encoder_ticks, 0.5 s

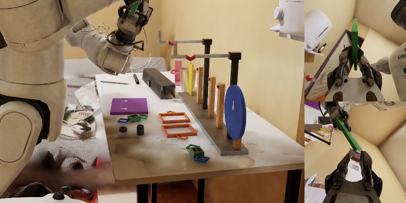R joints 133 23 -111 -111 -122 2 -74, 315 -136 490, -14 98 -14, -49 5 87, 31. L joints 66 -60 -24 -103 41 -35 59, 292 -8 418, 31 -48 82, -90 13 42, 11. Camera 215 -1115 445, 10 95 -29, 99 -10 0
3559,2312,789,787,663,2076,1210,31,2802,1362,1779,878,2518,1646,2718,11

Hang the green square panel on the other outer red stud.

3231,2368,910,855,868,1884,1235,32,2802,1362,1779,878,2518,1646,2718,0
